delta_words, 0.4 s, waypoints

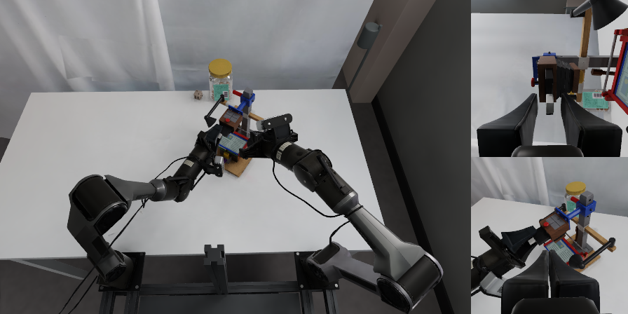R 57 630 430, -48 51 71, 87 20 45, 0. L -47 729 510, 51 -4 86, 2 100 4, 28. Camera 951, 1 87 50, 100 -1 0

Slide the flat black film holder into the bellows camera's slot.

R left 55 down 10 away 82 tipnear 16 cw 7 tipleft 2 L left 26 up 7 near 40 tipnear 4 tipright 7 open 1
